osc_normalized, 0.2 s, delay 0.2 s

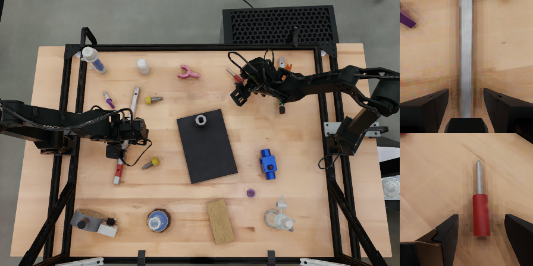R 234 -148 20, 46 43 -77, 71 -71 3, 40. L 40 254 23, 17 -2 -99, -16 -99 -1, 43. Camera -160 -3 949, 21 1 -98, 0 -100 -1

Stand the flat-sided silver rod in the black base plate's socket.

[0.008, 0.007, -0.020, 0.000, 0.000, 0.000, 0.01, 0.003, 0.002, -0.020, 0.000, 0.000, 0.000, -0.05]
